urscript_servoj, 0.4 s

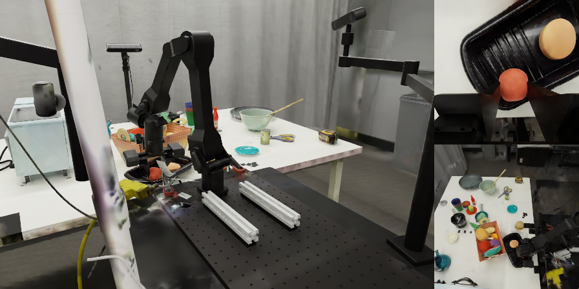R joints 16 96 39 -22 4 18, 269 67 38, 19 -1 -98, -4 -100 0, 35. Camera -684 375 477, 82 -47 -33, -50 -87 -1
servoj([0.2847, 1.6836, 0.6890, -0.3910, 0.0686, 0.3173])
rq_move(153)

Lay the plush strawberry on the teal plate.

servoj([0.1910, 1.5588, 0.7558, -0.5806, 0.0511, 0.2253])
rq_move(181)
